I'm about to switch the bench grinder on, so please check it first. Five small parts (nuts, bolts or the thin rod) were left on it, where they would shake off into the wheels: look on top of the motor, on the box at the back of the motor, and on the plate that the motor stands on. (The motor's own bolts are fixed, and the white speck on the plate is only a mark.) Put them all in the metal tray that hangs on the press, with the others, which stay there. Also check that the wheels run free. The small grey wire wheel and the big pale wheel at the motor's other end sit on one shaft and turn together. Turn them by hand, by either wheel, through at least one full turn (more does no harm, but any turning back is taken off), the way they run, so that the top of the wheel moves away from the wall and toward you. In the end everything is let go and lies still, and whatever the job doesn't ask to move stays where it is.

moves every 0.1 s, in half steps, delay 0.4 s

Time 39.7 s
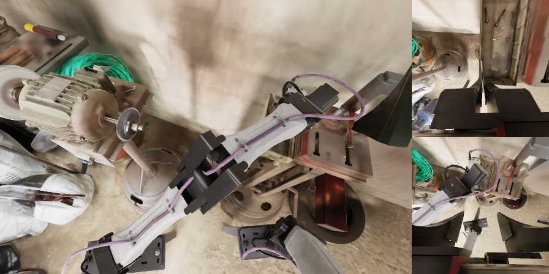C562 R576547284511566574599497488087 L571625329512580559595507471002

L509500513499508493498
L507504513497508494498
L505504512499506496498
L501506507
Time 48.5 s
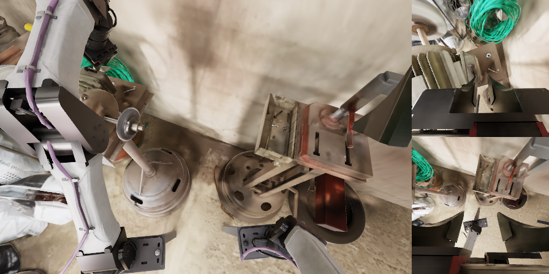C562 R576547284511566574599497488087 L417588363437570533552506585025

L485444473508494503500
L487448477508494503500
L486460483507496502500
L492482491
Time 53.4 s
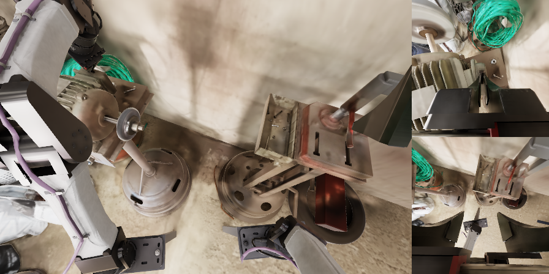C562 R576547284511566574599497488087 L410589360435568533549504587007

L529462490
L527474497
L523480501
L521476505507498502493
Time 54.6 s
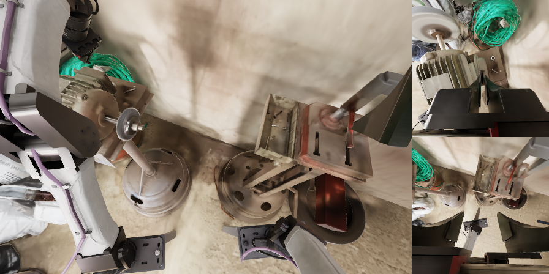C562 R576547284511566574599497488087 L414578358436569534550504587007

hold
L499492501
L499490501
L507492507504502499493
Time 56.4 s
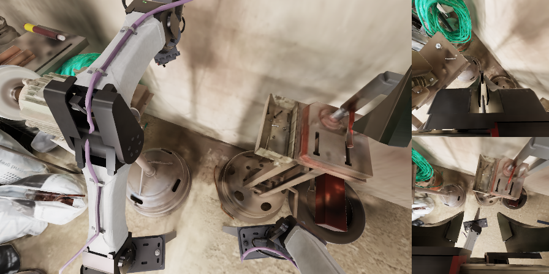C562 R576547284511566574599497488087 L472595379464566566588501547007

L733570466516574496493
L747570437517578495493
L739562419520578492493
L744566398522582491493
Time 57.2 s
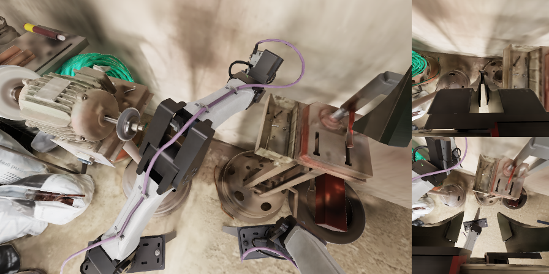C562 R576547284511566574599497488087 L553617364521560577596500473007

L626544410516552491493
L599536427512542492493
L561522463509530495493
L534512490507520493493
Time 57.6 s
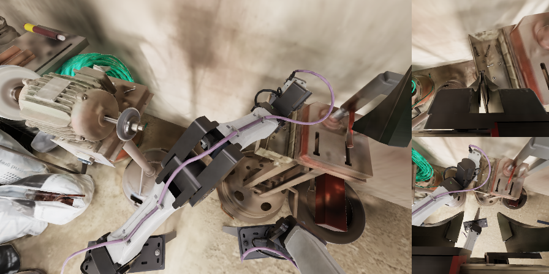C562 R576547284511566574599497488087 L579624347543555571585502447007

L518510505506514495493
L515512505504512496493
L514516503503512497493
L513516502502512496493
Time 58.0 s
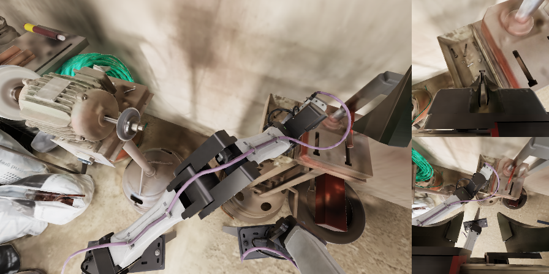C562 R576547284511566574599497488087 L592628334555552565575503434007

L510516505502510496493
L506512503500506497493
L503506503
hold
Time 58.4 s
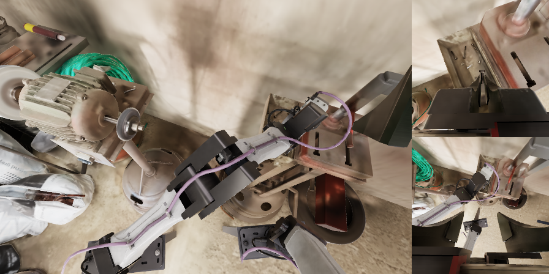C562 R576547284511566574599497488087 L593628334557550565574503432007

hold
hold
hold
hold
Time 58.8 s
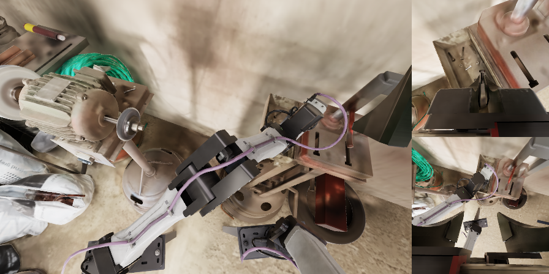C562 R576547284511566574599497488087 L594629335560549563571502430007

L503516503
L507534504
L512554510
L519558515
L526544522
L530528527506498495493
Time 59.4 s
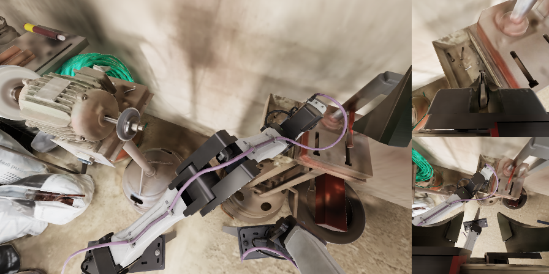C562 R576547284511566574599497488087 L595631335561549563571502430007

L530510527506500492493
L525502524506500492493
L519498520506500495493
L516496520504498496493
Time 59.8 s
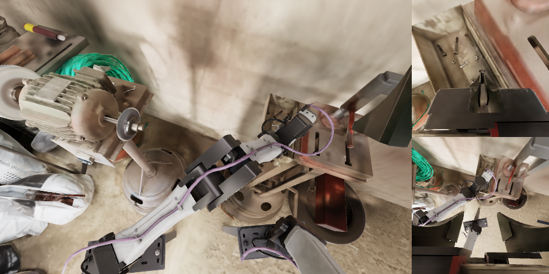C562 R576547284511566574599497488087 L596645336559553561571503430007

L515492519504498496493
L509492516
L505492512501498499514
L503490509500498500510
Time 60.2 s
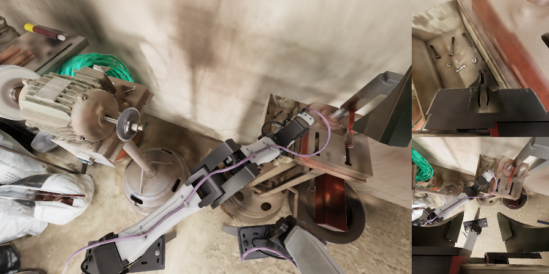C562 R576547284511566574599497488087 L599650338560551562571503429007

L500490508500498500508
L498490507
L498494507
L497494506
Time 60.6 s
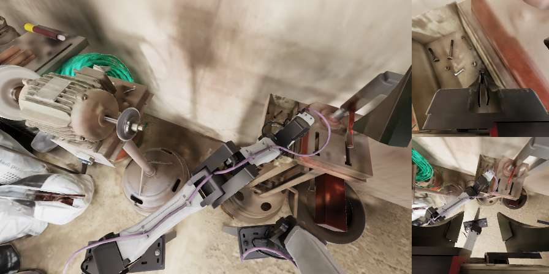C562 R576547284511566574599497488087 L600651339561549563571502429013

L497482506
L496474501
L493460496
L490448493
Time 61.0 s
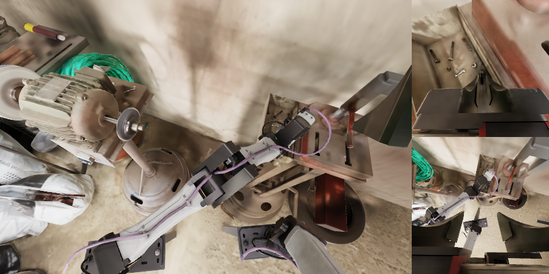C562 R576547284511566574599497488087 L601649340561548563571502430017

L482420487501500499532
L478386482504500496532
L472358482504498493521
L473336489507498490500
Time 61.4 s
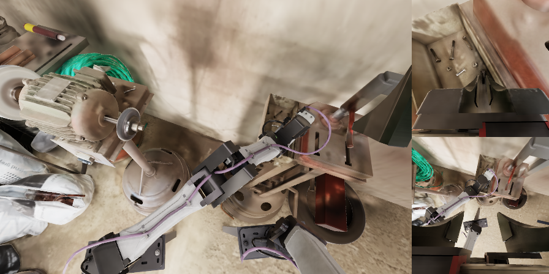C562 R576547284511566574599497488087 L600651339560551562571503430017

L486356497509498489500
L482368501509496489500
L469388499504496493500
L469418496
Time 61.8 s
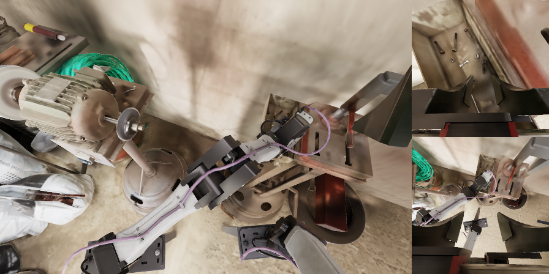C562 R576547284511566574599497488087 L594646336557555561571504430049

L483426499503496494500
L493434498504498493500
L495446494503498494500
L496446493
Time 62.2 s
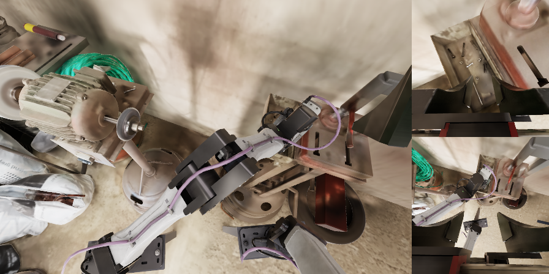C562 R576547284511566574599497488087 L591633335558552562572503430049

L499440496504500493500
L503440497504500493500
L504450499504500493500
L501472499
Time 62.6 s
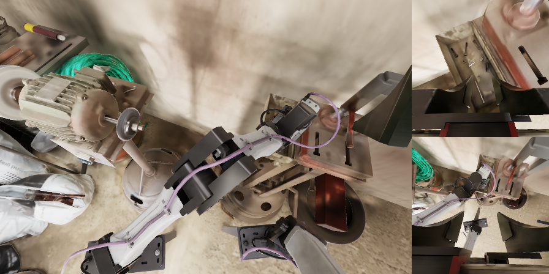C562 R576547284511566574599497488087 L590632336558552563572503431049

hold
L499514496
L500514497
L501510499
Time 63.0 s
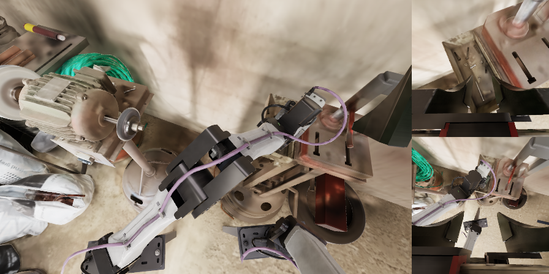C562 R576547284511566574599497488087 L590623336560549564572502431049

L500508500
L500508500
L500508500
L501508499
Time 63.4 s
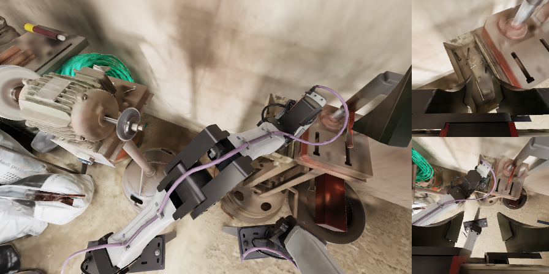C562 R576547284511566574599497488087 L590623336560549564572502431049

L500508500
L500508500
L493508510499494501500
L466510534493482501500
L425514570486464502500
L373516613477440502500
L316512652474416502500
L268508667472394499500
L323516613479420501500
L300524596477412502500
L266522586477400502500
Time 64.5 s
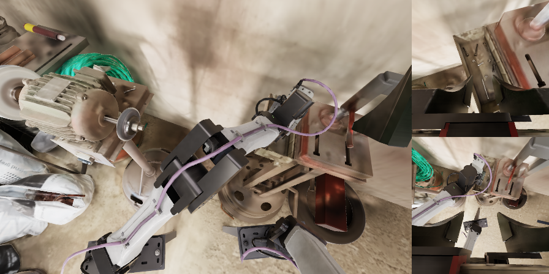C562 R576547284511566574599497488087 L579624345549553569582498443049

L212508587479380501500
L267510567486404502500
L234516549486396505500
L221518517486390508500
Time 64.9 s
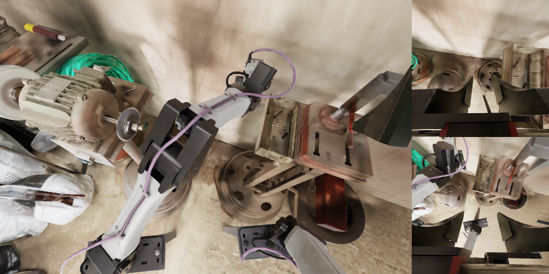C562 R576547284511566574599497488087 L546623368516560578599492486049

L202502496491382508500
L271508486494410511500
L263506469494410517500
L274496451495414518500
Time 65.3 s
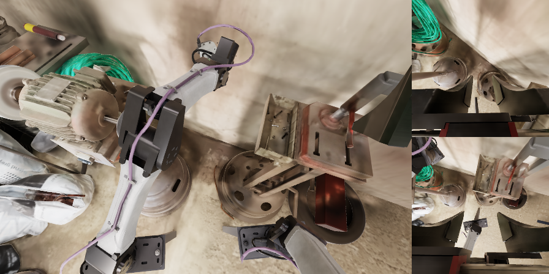C562 R576547284511566574599497488087 L505620382477564573592489538049

L280482440499414520500
L287482433498420521500
L317486433496432523500
L379492443494452520500
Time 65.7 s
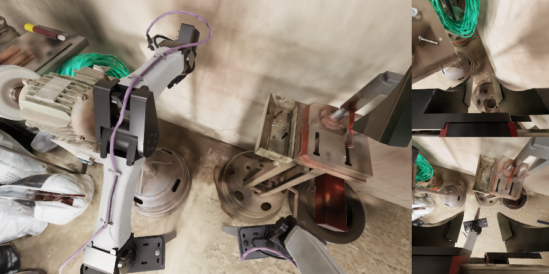C562 R576547284511566574599497488087 L466616382445564554563490577049

L439508458490472515500
L478516471487486512500
L489522477485492511500
L491522478485496511500
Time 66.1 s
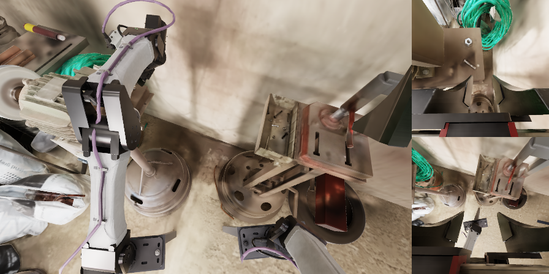C562 R576547284511566574599497488087 L434610376426559532531487594049

L492522480485496511500
L491520481487496509500
L493520484487498509500
L498514489491498505500
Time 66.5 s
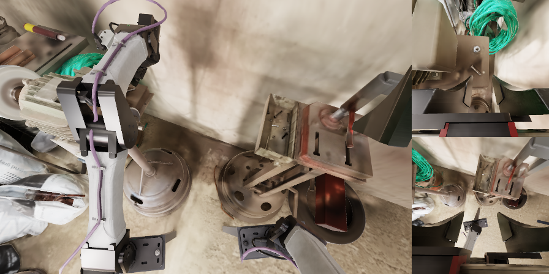C562 R576547284511566574599497488087 L430609373423558527524487596049

L500502494
L501494499
L501494501
L501494501
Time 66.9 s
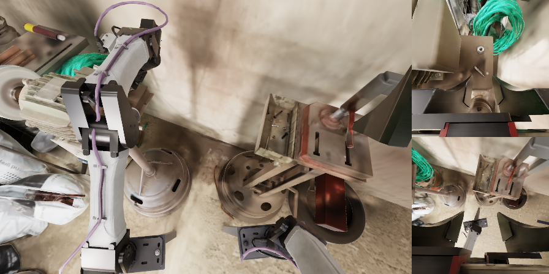C562 R576547284511566574599497488087 L429612371421556523523493597049

L500494503
L500496503
L501496501
hold
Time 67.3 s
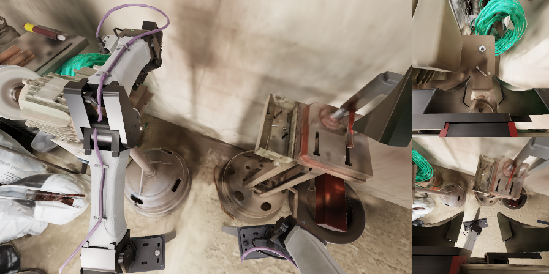C562 R576547284511566574599497488087 L429612371420556522523494597049

hold
L496516501497502500500
L491534503496504498500
L486552502494504500500
L480564505493504498500
L478554515
L472550517
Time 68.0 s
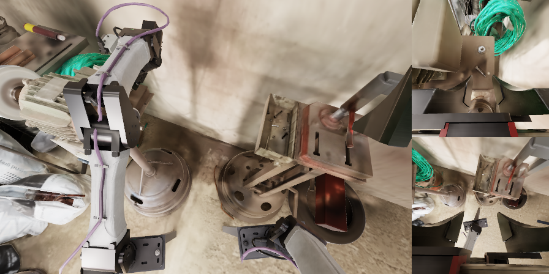C562 R576547284511566574599497488087 L429612371420556522523494597049

L471554513
L474554508
L483542508497504497500
L488536505496504496500
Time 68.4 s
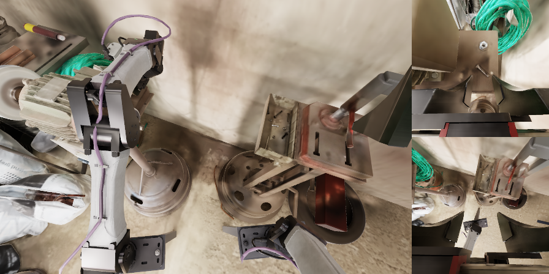C562 R576547284511566574599497488087 L429619371420556522524496597049

L490530504496504496500
L491528503496504496500
L491528503496504496500
L492528500496504496500
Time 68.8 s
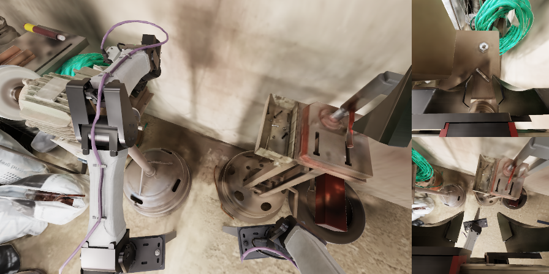C562 R576547284511566574599497488087 L426622372419555522523496597049

L492528500496502496479
L493530498497500494479
L494528500499500493460
L497528500500500492470
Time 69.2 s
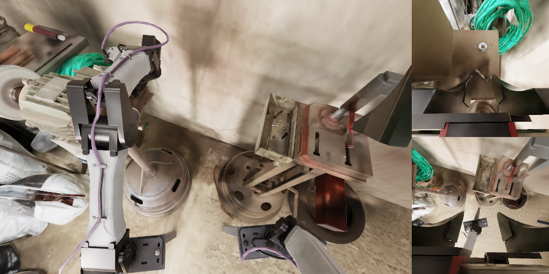C562 R576547284511566574599497488087 L426623372419555523525496597049

L499528496497500491483
L500530489492500494495
L501530486492500494495
L501530486492500494495
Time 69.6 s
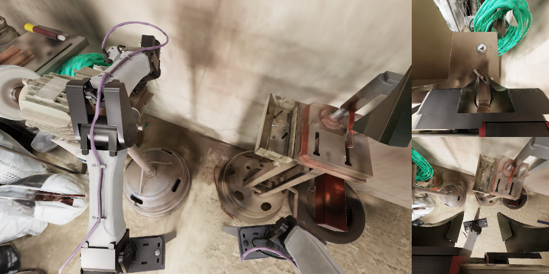C562 R576547284511566574599497488087 L425623373419554524526495597011

L500510489492500494495
L500488489493500496495
L508470485493500496495
L518456484493500496495
